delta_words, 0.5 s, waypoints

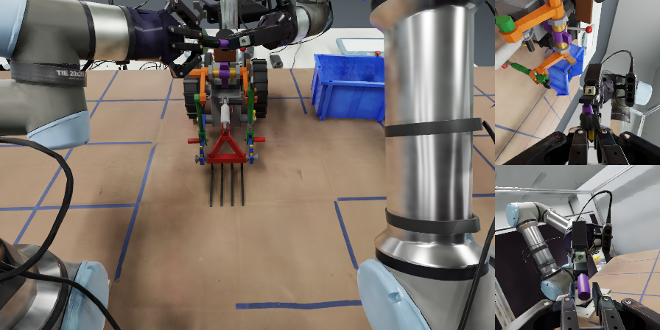R -32 229 580, -71 -6 -70, -68 35 65, 24. L -66 215 549, 73 31 61, -1 -89 46, 8. Camera 562, 1 70 71, 100 -1 0

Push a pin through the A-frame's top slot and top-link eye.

R right 0 tipaway 0 close 24 L right 0 open 15
